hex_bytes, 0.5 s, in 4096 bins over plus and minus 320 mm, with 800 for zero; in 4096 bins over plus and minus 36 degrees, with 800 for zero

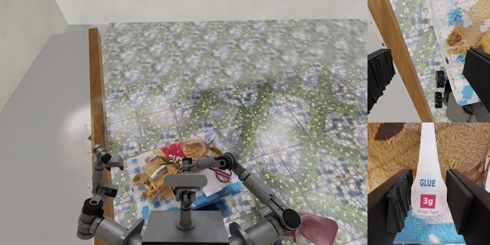R -12 1343 404, -4 99 13, 94 0 33, 33. L -448 1196 456, 1 100 4, 100 -1 2, 72. Camera 1411, -1 83 56, 100 1 0

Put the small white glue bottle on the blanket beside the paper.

7D380B8A88048038049E980080080080080080000B
